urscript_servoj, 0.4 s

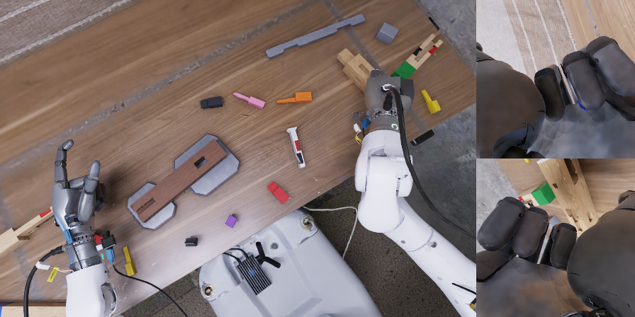R joints -64 -15 -10 -111 -120 -47 66, 461 -420 80, 13 -30 -95, -42 85 -32, 76, tips -30 -121 241, -31 -206 240, -4 -138 138, 19 -142 130, 32 -145 124. L joints 47 31 23 -74 -37 -16 -3, 657 182 169, 42 -90 13, 83 32 -46, 94, tips -62 117 230, -64 226 227, -18 138 131, 4 142 127, 22 145 123. Camera 386 2 768, 18 -11 -98, -54 -84 0
servoj([-1.1085, -0.2632, -0.1749, -1.9326, -2.1019, -0.8223, 1.1476]) # right
rq_move(52) # right
set_thumb([-0.030, -0.121, 0.241]) # right
set_index([-0.031, -0.206, 0.240]) # right
set_middle([-0.004, -0.138, 0.138]) # right
set_ring([0.019, -0.142, 0.130]) # right
set_little([0.032, -0.145, 0.124]) # right
servoj([0.8257, 0.5369, 0.4085, -1.2969, -0.6522, -0.2830, -0.0455]) # left
rq_move(0) # left
set_thumb([-0.062, 0.117, 0.230]) # left
set_index([-0.064, 0.226, 0.227]) # left
set_middle([-0.018, 0.138, 0.131]) # left
set_ring([0.004, 0.142, 0.127]) # left
set_little([0.022, 0.145, 0.123]) # left

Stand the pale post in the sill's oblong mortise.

servoj([-0.9516, -0.1446, 0.0191, -1.8050, -2.0726, -0.7592, 1.2710]) # right
rq_move(45) # right
set_thumb([-0.030, -0.122, 0.241]) # right
